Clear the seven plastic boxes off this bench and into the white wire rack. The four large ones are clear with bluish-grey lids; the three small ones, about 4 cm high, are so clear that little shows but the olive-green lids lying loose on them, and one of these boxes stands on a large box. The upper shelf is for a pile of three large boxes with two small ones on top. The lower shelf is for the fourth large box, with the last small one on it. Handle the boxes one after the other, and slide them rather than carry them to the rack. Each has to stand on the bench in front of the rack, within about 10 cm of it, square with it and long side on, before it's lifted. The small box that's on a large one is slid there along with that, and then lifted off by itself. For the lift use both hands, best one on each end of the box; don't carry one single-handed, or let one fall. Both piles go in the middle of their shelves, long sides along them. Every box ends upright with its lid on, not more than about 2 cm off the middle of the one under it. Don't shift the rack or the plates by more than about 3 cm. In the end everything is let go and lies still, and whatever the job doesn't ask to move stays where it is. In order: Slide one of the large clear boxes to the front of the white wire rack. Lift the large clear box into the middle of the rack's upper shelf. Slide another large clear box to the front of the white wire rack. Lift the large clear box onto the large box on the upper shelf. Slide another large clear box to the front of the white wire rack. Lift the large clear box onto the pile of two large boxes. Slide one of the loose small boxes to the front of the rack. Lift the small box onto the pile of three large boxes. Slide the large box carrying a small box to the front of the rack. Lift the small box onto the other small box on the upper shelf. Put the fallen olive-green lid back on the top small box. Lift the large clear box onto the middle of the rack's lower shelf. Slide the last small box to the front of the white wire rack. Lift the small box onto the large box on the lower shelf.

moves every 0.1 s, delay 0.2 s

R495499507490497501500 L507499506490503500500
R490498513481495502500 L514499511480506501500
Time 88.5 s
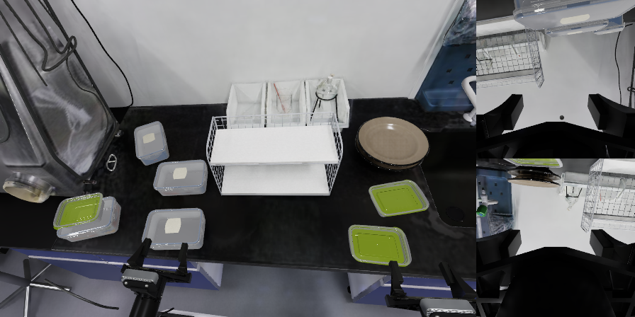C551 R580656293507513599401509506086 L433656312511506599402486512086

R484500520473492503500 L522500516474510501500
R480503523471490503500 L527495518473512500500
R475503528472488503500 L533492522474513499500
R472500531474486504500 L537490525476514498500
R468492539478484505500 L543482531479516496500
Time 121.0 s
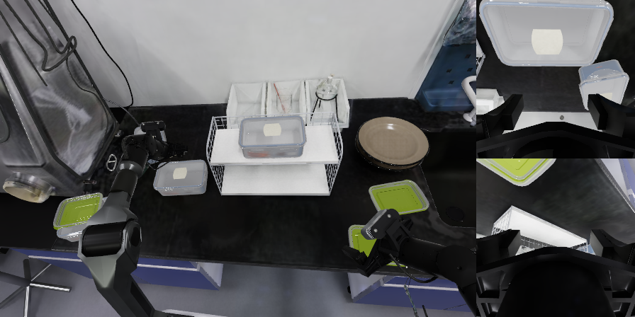C551 R553660311457575551423499436086 L418665398495582557400495498085

R498506499497500501500 L497546549501502504500
R498503499 L500537544503502503500
R499501499 L502524535504502502500
L503514527505502501500
L503502517504502502500
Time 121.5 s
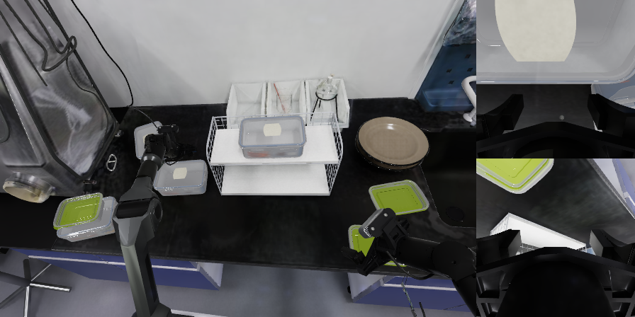C551 R553663311456576548423496436086 L418689415495584553400496498085

L502494511504501503500
L500489507504502504500
L500488505504502504500
L499488505504502504500
L499488505504502504500
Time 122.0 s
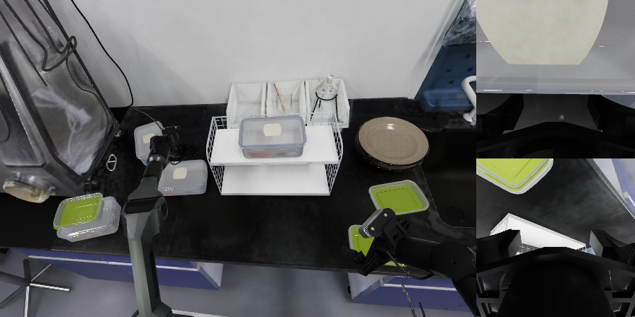C551 R553663311456576548423496436086 L419692418496584554400497498085

L499489504503501503500
L499490503503501503500
L499491503
L499493502
L499498501
hold
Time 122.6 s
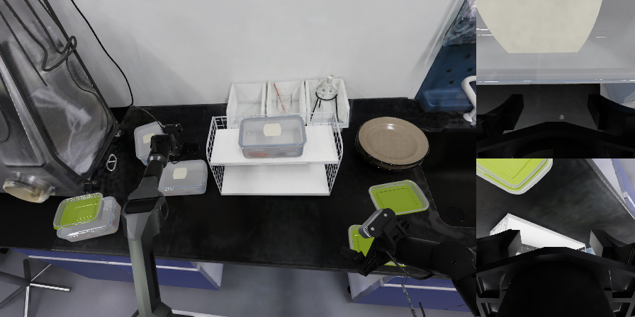C551 R553663311456576548423496436086 L419690419495582557400494499085

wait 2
L501511500498500499500
L502521501497500498500
L502522490492499498500
L502521478487499498500
L502516471486499497500
L503514467486499497500
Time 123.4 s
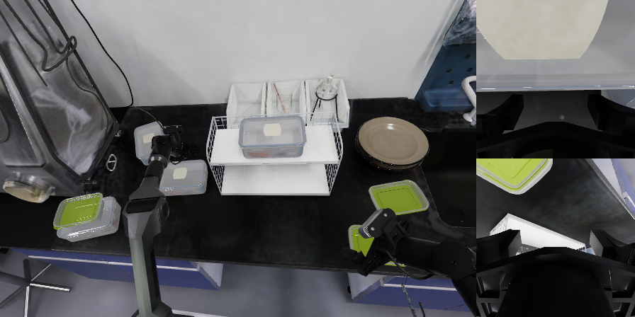C551 R553663311456576548423496436086 L419693418495585553400495499085

L503511465487498496500
L502511462486496495500
L503514456484495494500
L503515451483495494500
L505516446482494493500
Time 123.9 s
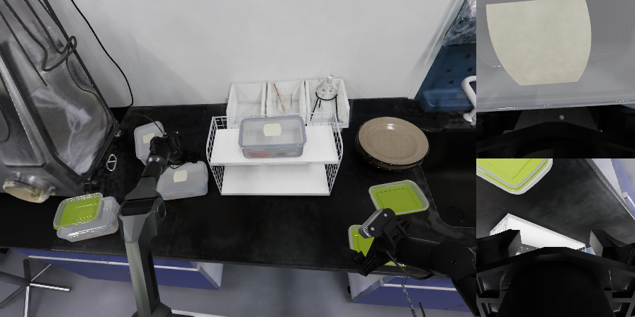C551 R553663311456576548423496436086 L420695405497592540400498497085

L506516443482494493500
L507517441482494493500
L508517441481494493500
L510517440481494493500
L513517439480494493500
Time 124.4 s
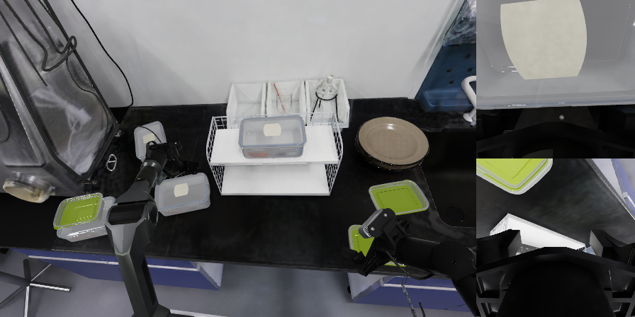C551 R553663311456576548423496436086 L422696389501596527400503492085

L514517441481495493500
L516517442481495493500
L517516448482496493500
L517516452483497493500
L517516457484497494500
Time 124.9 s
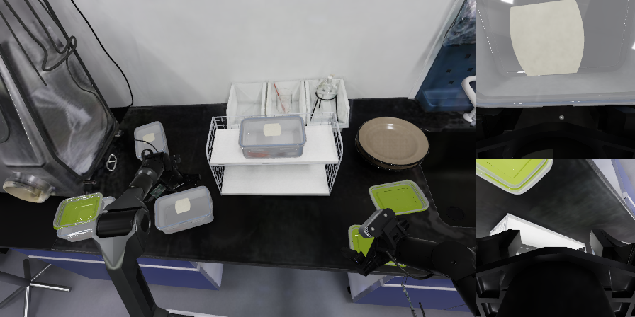C551 R553663311456576548423496436086 L426696371506599515401508485085

L516516460484497495500
L512512471488498496500
L509509480492498497500
L505505493494499498500
L502502502496499498500
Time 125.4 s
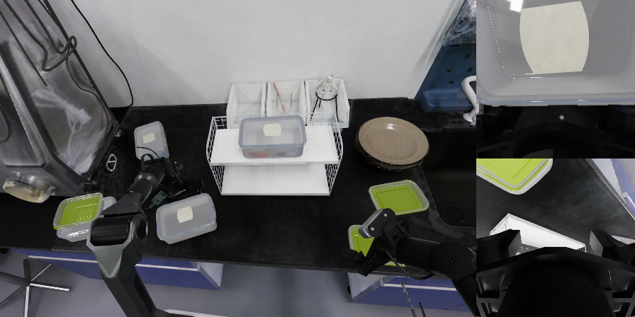C551 R553663311456576548423496436086 L429695366508599513402510483085

L502505500495499498500
L502511493492499498500
L502517486490499498500
L503518485489499498500
L503519484489499498500
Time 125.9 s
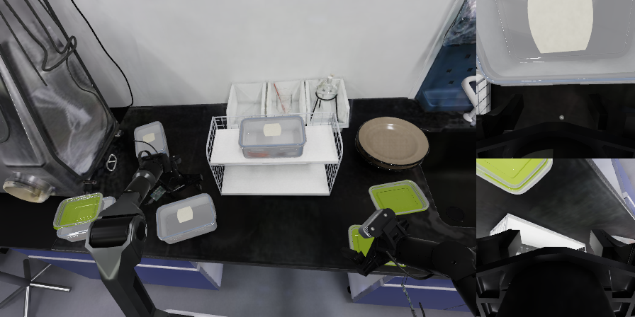C551 R553663311456576548423496436086 L429691370508598518402511484085

L503519484489499498500
L502516487491499498500
L502510491494500498500
L501505495497500499500
L500502497
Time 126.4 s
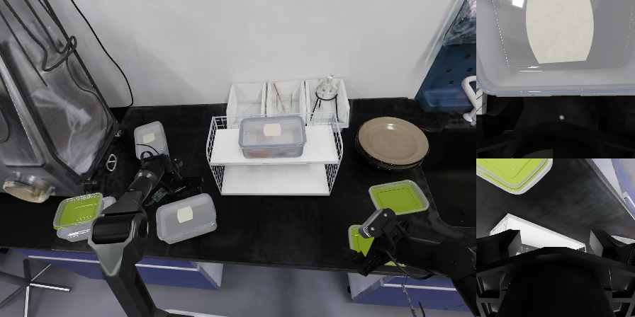C551 R553663311456576548423496436086 L429695368509599511402510483085

L500501498
hold
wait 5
L493476508507498500500
L486452515515495500500
L476436511518487497500
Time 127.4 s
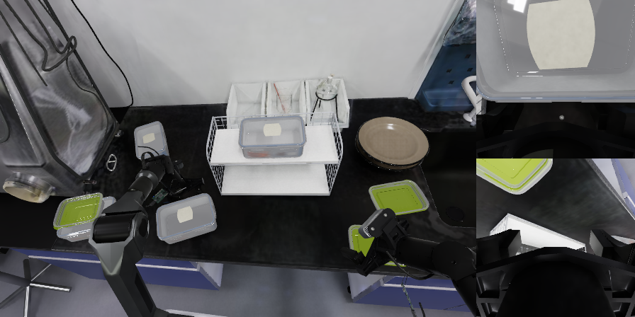C551 R553663311456576548423496436086 L429695367509599510402511482085

L468430504519480494500
L461439489515474491500
L457449476512472490500
L454458469510470490500
L452463466510468490500
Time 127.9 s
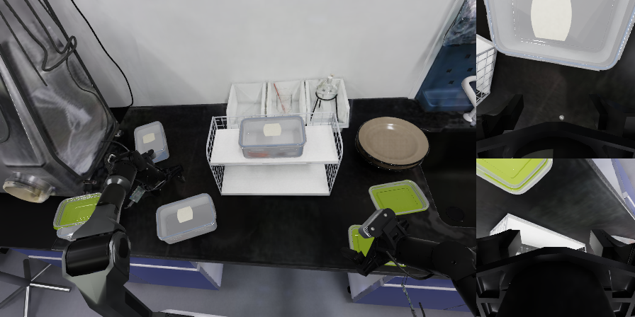C551 R553663311456576548423496436086 L413669363510594534414525456085

L465495473500471486500
L478526481491476482500
L498553494484483478500
L511567503480487476500
L515563508482492481500
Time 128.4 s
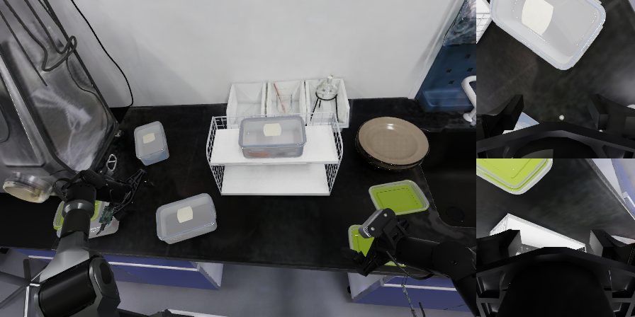C551 R553663311456576548423496436086 L401670351514593533439534429085

L513554508484496487500
L509538509490500493500
L507528509493501496500
L505516507497501498500
L504507506
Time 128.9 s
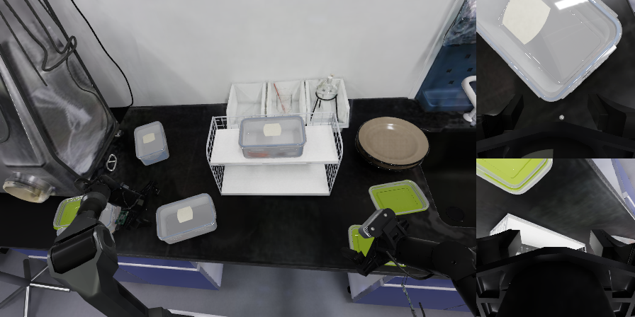C551 R553663311456576548423496436086 L404693353529595513448527419085

L503502505
L503501504
L503501504
L503501504
L502500503
L502500502
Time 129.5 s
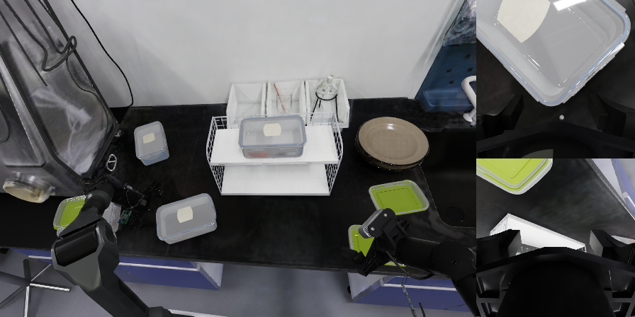C551 R553663311456576548423496436086 L405694354529595513448527419085

hold
hold
hold
hold
hold
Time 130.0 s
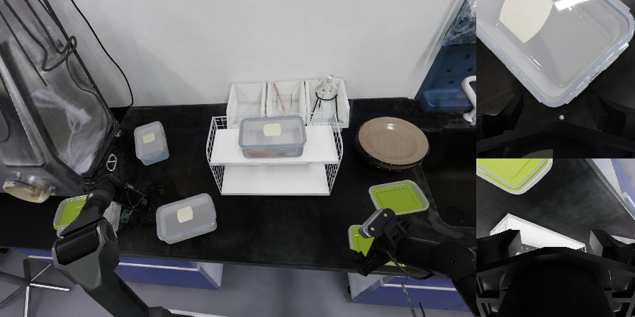C551 R553663311456576548423496436086 L405694354530595513448527419085

L508501495498501498500
L517501489496501497500
L523502485495503497500
L526502481494504497500
L529500481495505497500
L531499481496507497500
L537499481496508497500
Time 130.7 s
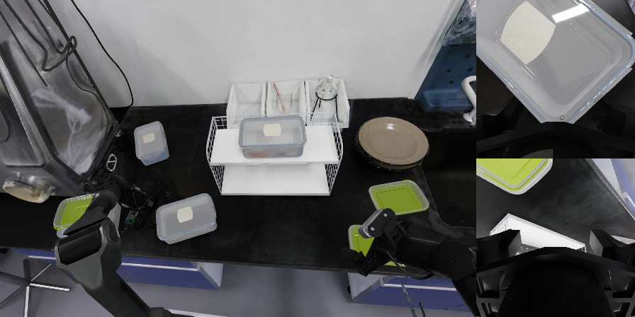C551 R553663311456576548423496436086 L413696351532594508446525420085

L541499482495509497500
L544499484495509497500
L546499484494509497500
L547500485494508497500
L547499486494507497500
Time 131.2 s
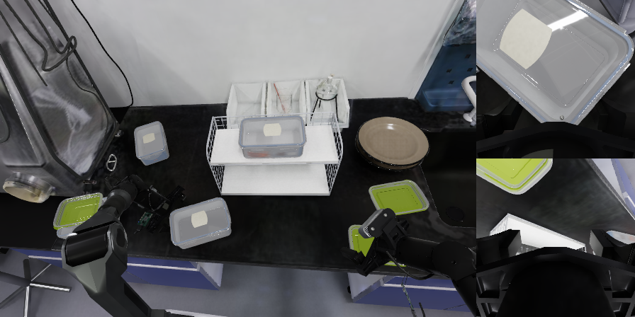C551 R553663311456576548423496436086 L428696347535594500437523426085

L547499487494507497500
L547499487493506497500
L546499488493506497500
L546499489493505498500
L542500490493504498500
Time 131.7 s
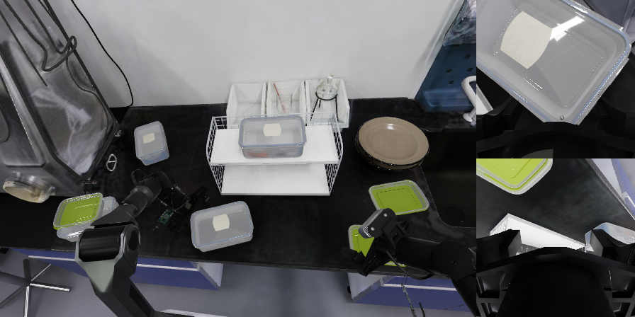C551 R553663311456576548423496436086 L450695344537593491430521431085

L537500489493503498500
L530500489493502499500
L526500490494502499500
R498501500499499500500 L520500491495502499500
R497501500 L515500491495501499500
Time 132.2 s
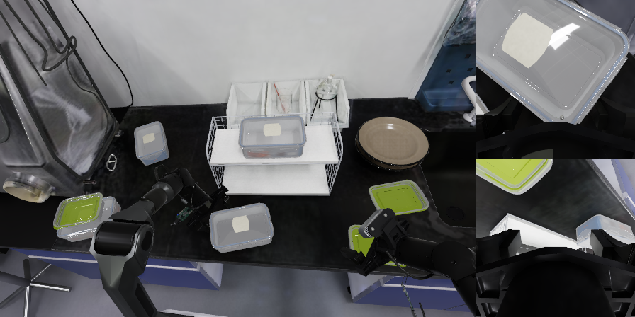C551 R553663311456576548423496436086 L462696343537592486428519433085

R471509506494488500500 L507499494495501499500
R446516513490477499500 L501498497496501499500
R428519518497472503500 L496490499507506496500
R423518519506473508500 L493481501517512492500
R425514520515476510500 L491471498534521491500
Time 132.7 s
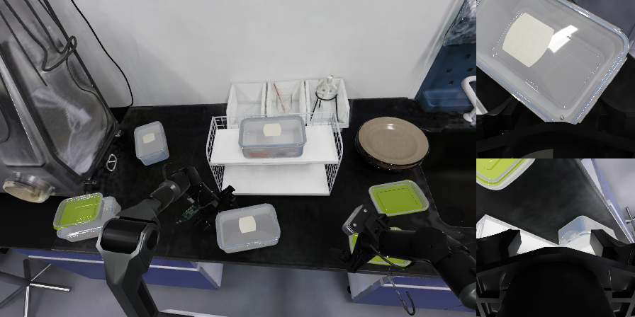C551 R536670314445579528441487421086 L465694343539591487426522436085

R429508523520480509500 L490465495546526492500
R444502521520485506500 L488470483552530498500
R456497517517489504500 L486477475553531504500
R472492510512492503500 L483488469552531512500
R482489505508495503500 L482494467552531517500
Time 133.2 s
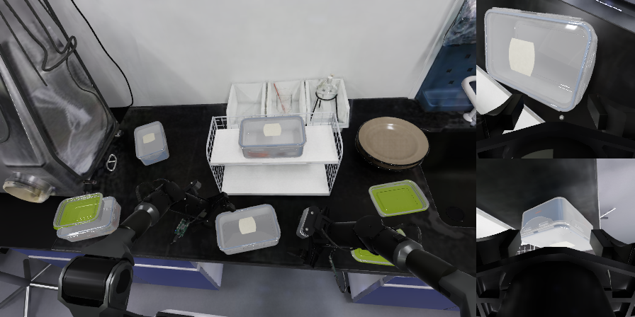C551 R513678321434569530460501408086 L462681336547584526414551493085

R491490504505497502500 L484498465551532523500
R495492505503499501500 L488499463551533526500
R497494505502499500500 L491500467546530526500
R497494505502500500500 L493500471541526524500
R496491503502499501500 L494501486525515516500
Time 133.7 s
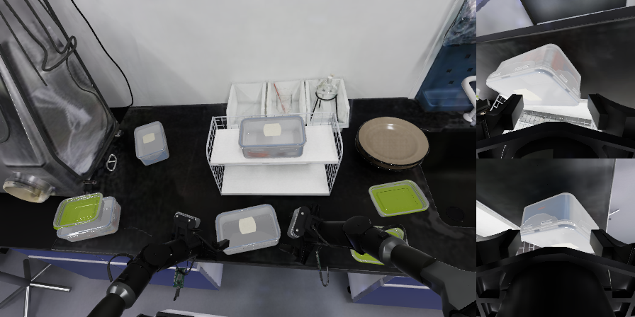C551 R512680324435569532459504409086 L460678319547568556417513555085

R495489501503497502500 L494502497512506509500
R493487499503496503500 L495502505504500505500
R493486499503496503500 L495503506501499504500
R493485498503496503500 L495505506500498503500
R494485498503497503500 L494505505500498503500
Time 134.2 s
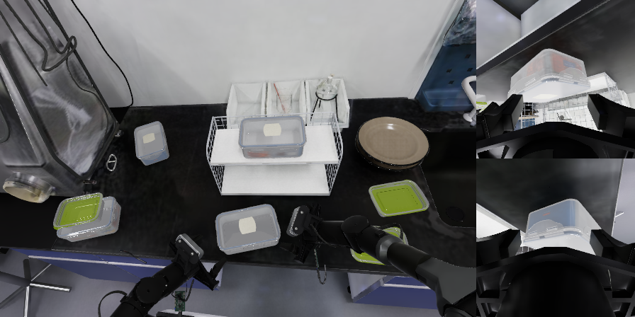C551 R513682325437570533458504410086 L460676313549559564426490567085

R494486498502497503500 L495504505500498503500
R495488498502497502500 L496503503
R496491498 L498503502
R499496498 L499502501
hold
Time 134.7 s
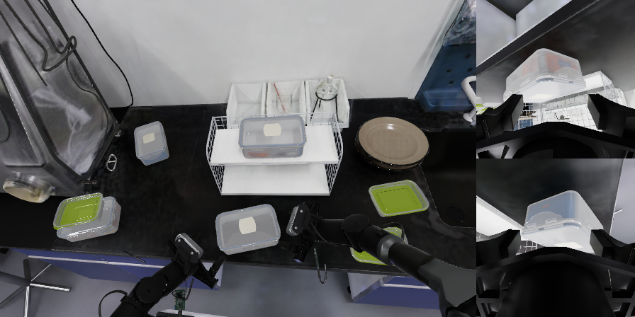C551 R511678325435568533460506409086 L459677314547559565425487565085

hold
hold
hold
R494515498496500499500 L507516500490504503500
R489530497493499497500 L513532500481507506500
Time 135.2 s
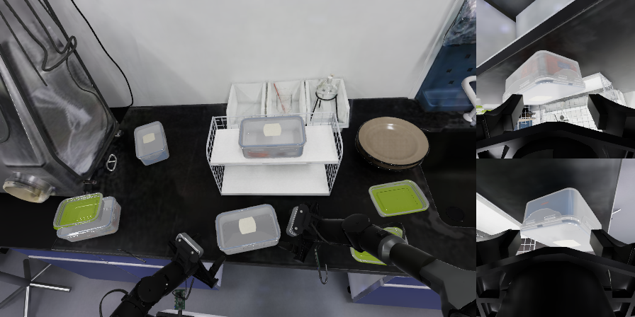C551 R511678324434568532461506408086 L459678315547561564425488566085

R487535498492501497500 L516532504480509505500
R489533501493504497500 L517525507484510504500
R489520505497504498500 L518513508491507501500
R488510507 L519503506496504499500
R489505506 L517498503
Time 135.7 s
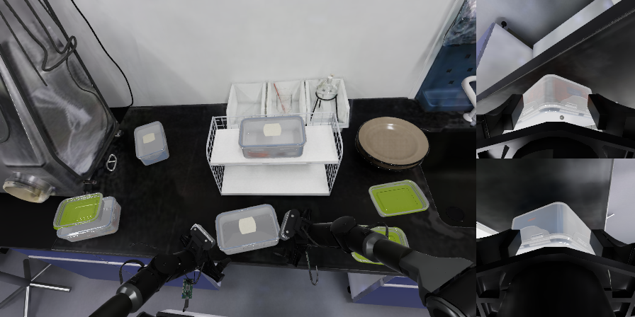C551 R506688323436572527460499408086 L463690318545577545431498573085

R491503504 L515496502
R493504502 L513496501501500498500
R493504502 L513495500
R492503498499499500500 L512495498500502498500
R490501494499496501500 L512494496500503497500
